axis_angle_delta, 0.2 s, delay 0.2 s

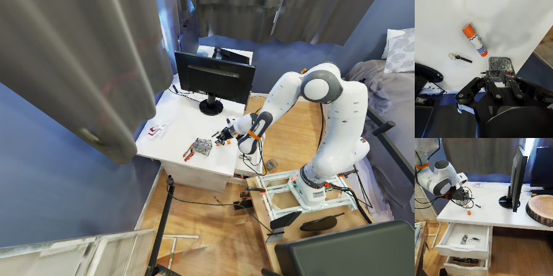R 360 431 113, 24 50 -83, -88 47 2, 36. Camera -216 602 1046, 54 -10 -84, -18 -98 0

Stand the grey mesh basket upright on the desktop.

position: 0.2 0.3 -0.2; rotation: 0.24 -0.85 0.47 0.8; gripper: 3.6
